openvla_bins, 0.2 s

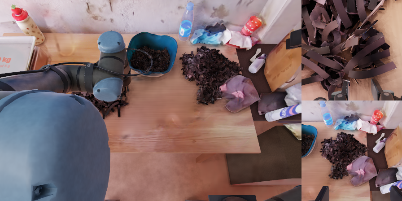R 337 -120 413, -1 -8 100, 100 -1 1, 88. L -109 -31 828, 0 43 90, 17 -89 42, 35. Camera 753, 0 -43 -90

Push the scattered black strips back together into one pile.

128 128 128 128 128 128 255 101 124 130 128 128 128 104
